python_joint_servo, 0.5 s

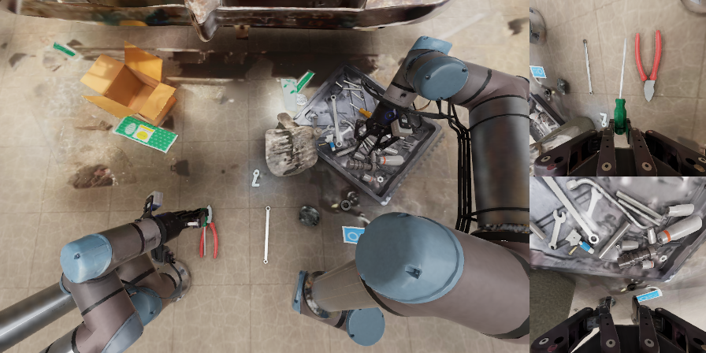R joints 72 -60 74 -66 -92 -171, 521 -362 168, -60 17 -78, -40 -91 11, 39. L joints 38 -135 148 -131 -91 -52, 282 174 189, 28 -39 -88, 5 92 -39, 21. Camera 309 -42 814, 16 3 -99, 5 -100 -2
right.servo_j([1.264, -1.051, 1.292, -1.148, -1.599, -2.979])
right.gripper.move(0.039)
left.servo_j([0.655, -2.354, 2.580, -2.281, -1.595, -0.910])
left.gripper.move(0.021)

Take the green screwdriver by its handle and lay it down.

right.servo_j([1.301, -1.041, 1.305, -1.303, -1.605, -3.058])
left.servo_j([0.758, -2.314, 2.587, -2.224, -1.634, -0.815])
left.gripper.move(0.000)
